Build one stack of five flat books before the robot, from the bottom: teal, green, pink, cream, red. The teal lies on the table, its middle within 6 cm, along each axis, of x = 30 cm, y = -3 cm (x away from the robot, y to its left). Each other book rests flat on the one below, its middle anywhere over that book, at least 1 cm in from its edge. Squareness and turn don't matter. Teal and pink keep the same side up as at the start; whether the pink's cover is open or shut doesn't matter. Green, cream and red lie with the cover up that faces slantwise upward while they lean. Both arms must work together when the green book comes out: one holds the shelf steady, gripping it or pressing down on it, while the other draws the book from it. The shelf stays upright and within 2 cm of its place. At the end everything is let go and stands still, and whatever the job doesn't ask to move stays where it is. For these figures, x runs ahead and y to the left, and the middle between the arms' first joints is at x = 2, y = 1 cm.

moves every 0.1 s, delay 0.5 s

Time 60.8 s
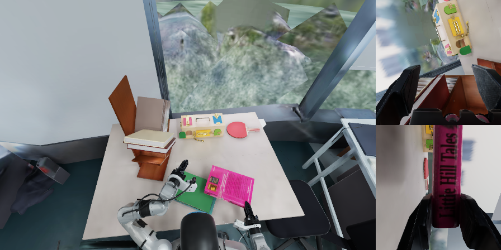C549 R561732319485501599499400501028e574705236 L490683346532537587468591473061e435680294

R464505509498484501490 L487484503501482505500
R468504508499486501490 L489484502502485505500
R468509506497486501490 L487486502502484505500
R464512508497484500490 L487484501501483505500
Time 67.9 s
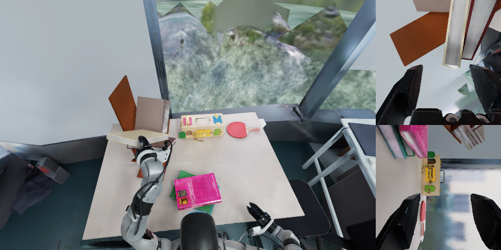C549 R564727314436501577500400502058e582691256 L447637346453534581476584451055e451651278

R502501500
hold
hold
hold
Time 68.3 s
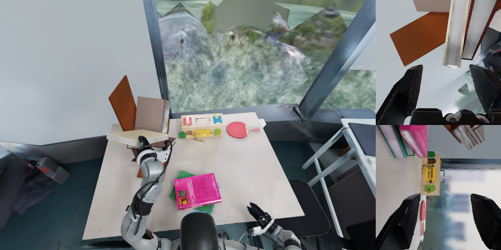C549 R565727314436501577500400502058e582692255 L447637346453534581476584451055e451652278

L495503506500500500495
L490507512500500500495
L487509515500500500495
L486509515
L486509515501500501495
L486509515
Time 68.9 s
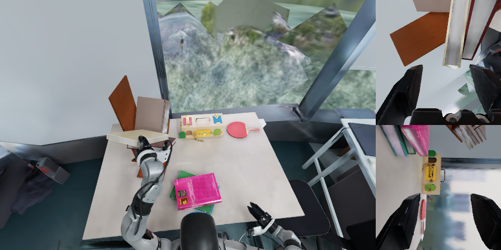C549 R565728314437502577499400502058e582692255 L447637346453534581476584451054e451652279

L490506509501499500488
L495503504500500500489
L496503501500499500483
L497503500500499500488
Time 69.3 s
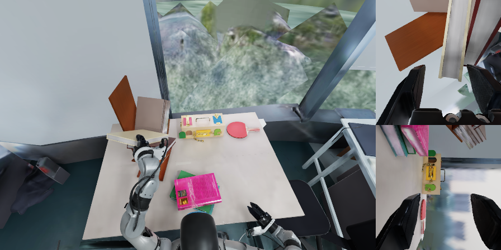C549 R565728314437502577499400502058e582692255 L442640351453535581476583451048e449653281

L498503500500500501466
L499503500499500501466
L499502501499500501466
L499502501
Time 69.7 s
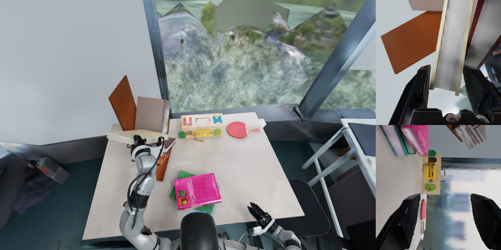C549 R565728314437502577499400502058e582692255 L440642354453534582476584451036e448655282

L499502501
L504496497
L509490493
L513485489500500501468
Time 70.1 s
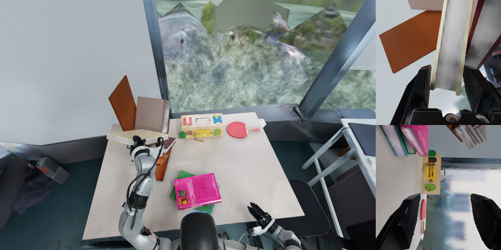C549 R565728314437502577499400502058e582692255 L439643354453534582477584451034e447655282

L514480486502500499477
L508484489502500498477
L504490493502500498477
L501494495
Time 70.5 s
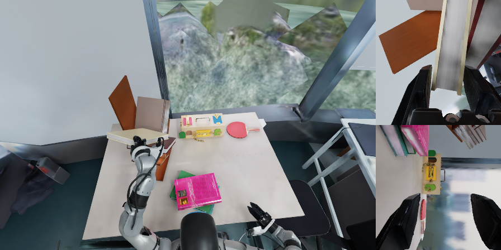C549 R565728314437502577499400502058e582692255 L440643353453535581476583450028e448655282

L501494496
L502494496
L502493496
L501495497e498502502
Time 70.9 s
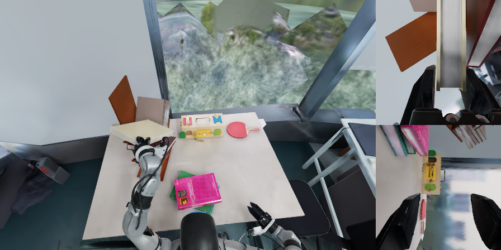C549 R565728314437502577499400502058e582692255 L444639351452535580475582449024e451653281

L500497498e498502502
L498497499
hold
hold
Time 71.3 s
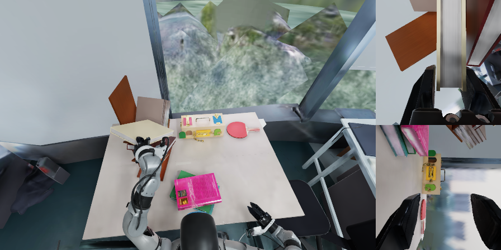C549 R565728314437502577499400502058e582692255 L444639351452535581475583449024e451653281

hold
hold
hold
hold
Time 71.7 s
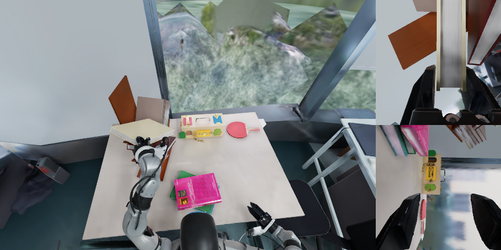C549 R565728314437502577499400502058e582692255 L444638350453534581476584451024e451653282

hold
hold
L515502501502504498490
L531501500505508496490
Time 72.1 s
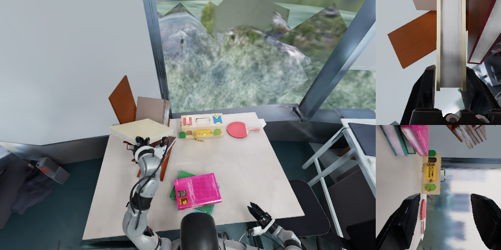C549 R565728314437502577499400502058e582692255 L444637350452534581476584451024e451653282

L543501500506511494490
L535500500505509495490
L536500499505509495490
L539500499506510494490
L545500499507512494490
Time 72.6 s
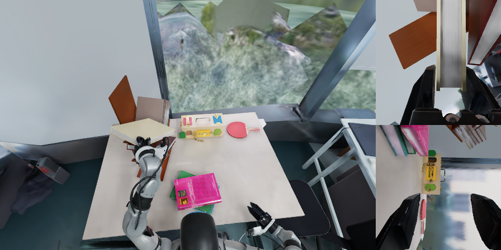C549 R565728314437502577499400502058e582692255 L446638350454533582476584452024e451653282

L534501499505509495490
L532505500504510494490
L536507500505512493490
L540509499506513493490
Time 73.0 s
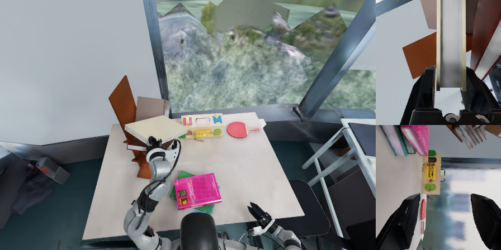C549 R565728314437502577499400502058e582692255 L459638351465530589476588460024e452652282

L540513498505515492490e497509514
L538518498505517492490e493512516
L529511496506514493490
L525511494506516493490
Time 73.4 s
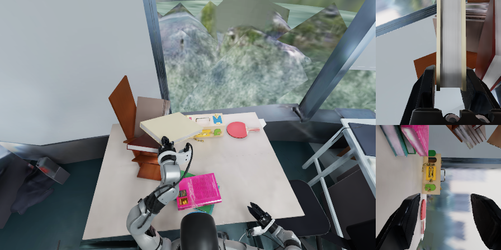C549 R565728314437502577499400502058e582692255 L471639351478526594477592469024e454652283

L524522495503518492490
L518520496502515494490
L518520493503516494490
L515524494503518493490
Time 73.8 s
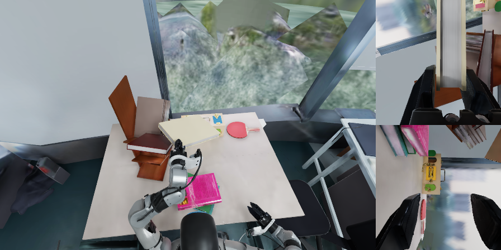C549 R565728314437502577499400502058e582692255 L485646352496523597479595477024e453656288

L512521494502515495490
L516519491504517495490
L517521491505519494490
L513521492502516494490
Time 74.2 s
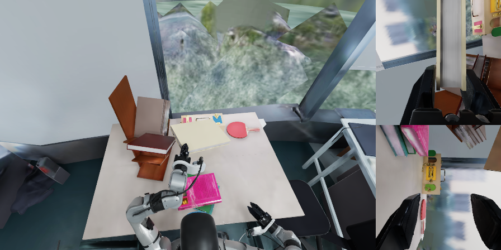C549 R565728314437502577499400502058e582692255 L492654352515520597483597483024e448662292

L512517489504516494490
L509520489505517494490
L506526489504517495490
L505523486505517495490
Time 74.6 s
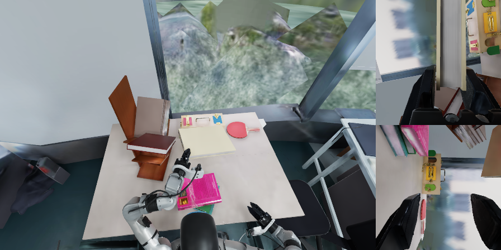C549 R565728314437502577499400502058e582692255 L495665352533519592486598485024e441670295

L501523484505516495490
L497526484505515495490e481523479
L501515485505512496490e488516485
L499510485507510496490
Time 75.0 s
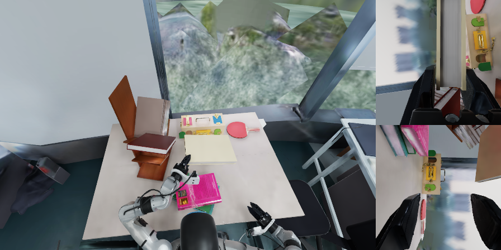C549 R565728314437502577499400502058e582692255 L496678352549517586490599486024e434681294

L491511486507509496490
L486523485505509497490
L492515487504508497490
L491515487504507497490
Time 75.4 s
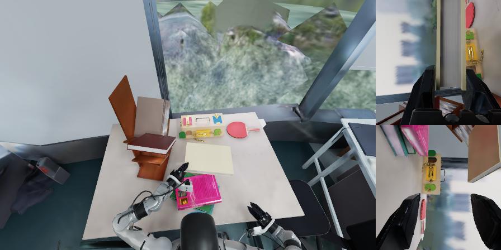C549 R565728314437502577499400502058e582692255 L494692349561515578494599486024e427689287

L486519487503506497490
L480526487502506498490
L487517489502505498490
L487517489503505498490
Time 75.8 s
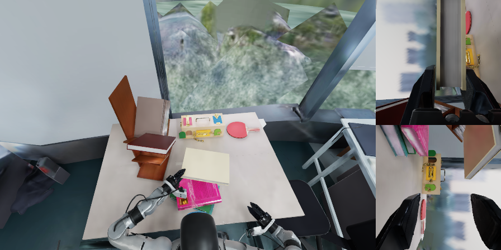C549 R565728314437502577499400502058e582692255 L489700345568509573496600491024e423692280

L484520488503505497490
L480527487502505497490
L486518490502504497490
L489520492501504497490
